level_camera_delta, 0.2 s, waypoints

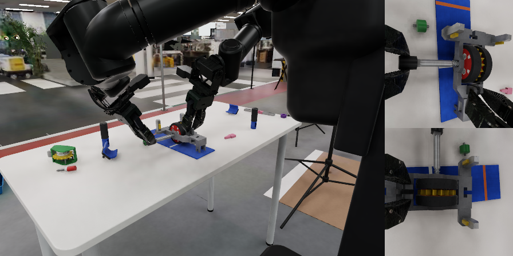R -7 329 896, -23 93 29, 74 -2 67, 25. L -153 353 845, 41 84 35, 68 -3 -73, 24. Camera 403, 0 34 94, 100 0 0

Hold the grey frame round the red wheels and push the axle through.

R496498497499499501475 L501497501502502499476
